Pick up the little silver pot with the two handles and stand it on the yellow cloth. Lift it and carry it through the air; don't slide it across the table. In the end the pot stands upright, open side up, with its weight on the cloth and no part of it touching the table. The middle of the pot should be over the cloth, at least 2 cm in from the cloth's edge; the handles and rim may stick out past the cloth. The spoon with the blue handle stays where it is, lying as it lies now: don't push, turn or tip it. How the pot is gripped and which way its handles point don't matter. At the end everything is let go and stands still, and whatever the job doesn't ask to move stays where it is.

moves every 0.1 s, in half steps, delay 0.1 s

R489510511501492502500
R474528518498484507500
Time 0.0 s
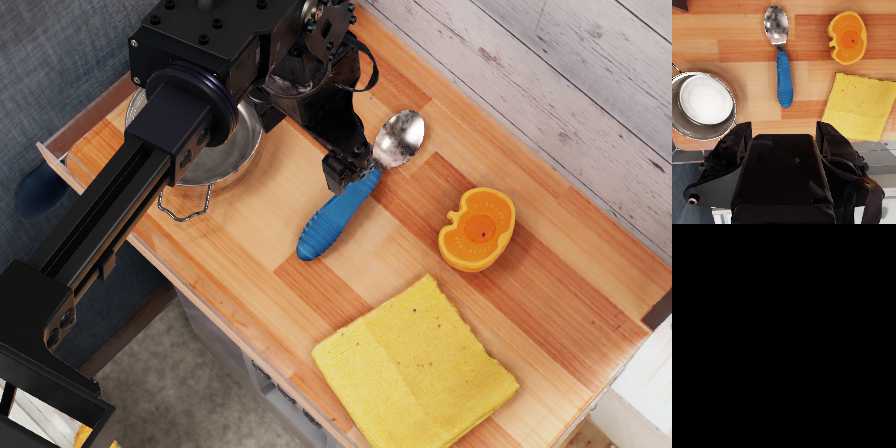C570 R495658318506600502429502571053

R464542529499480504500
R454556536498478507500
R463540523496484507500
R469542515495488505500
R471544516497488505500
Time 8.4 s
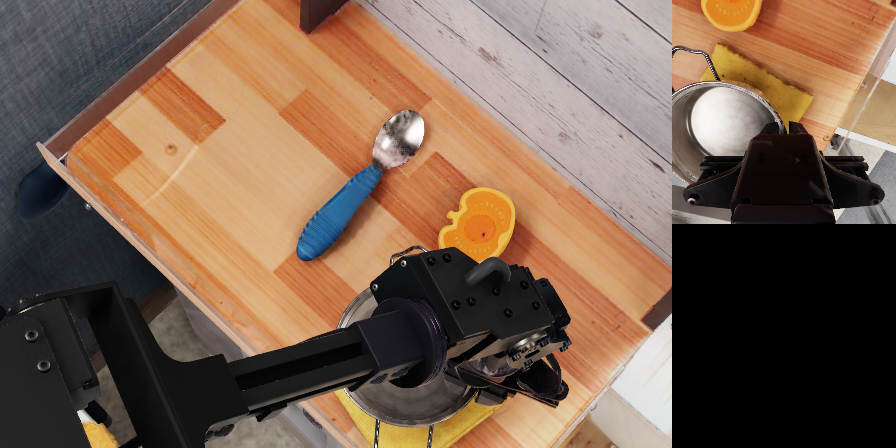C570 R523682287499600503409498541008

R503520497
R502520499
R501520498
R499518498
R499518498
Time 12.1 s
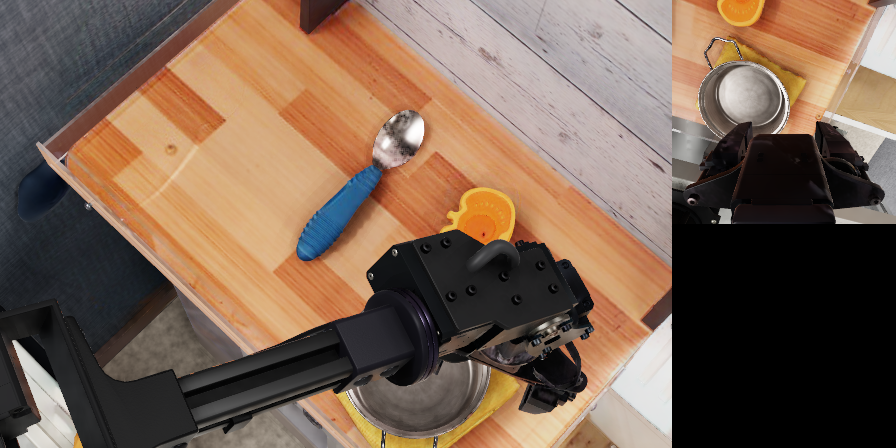C570 R523670285497600502409497541052

hold
hold
hold
hold
hold
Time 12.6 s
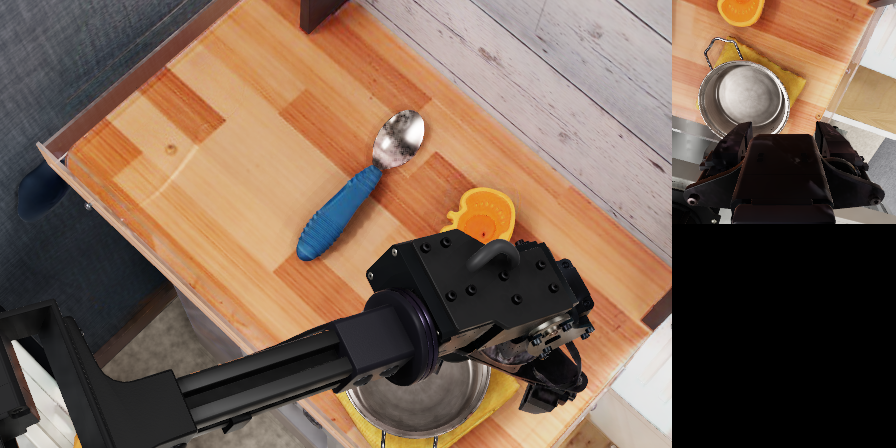C570 R523669285498600502409497541052

hold
hold
hold
hold
hold
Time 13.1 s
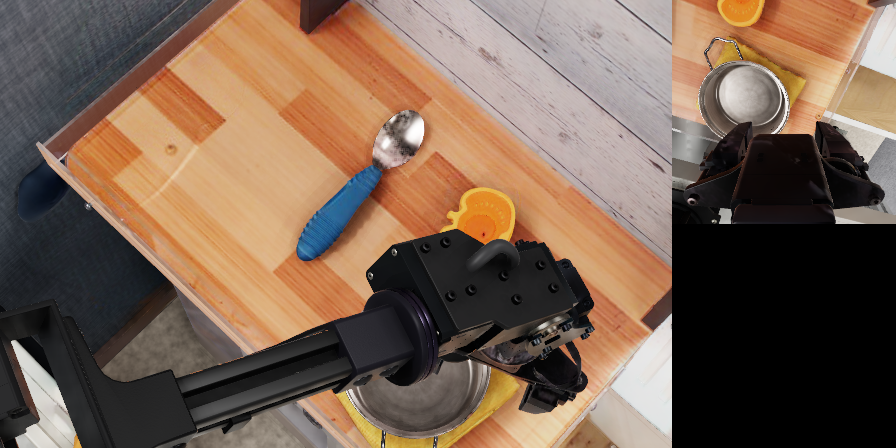C570 R523669285498600502409497541052

done
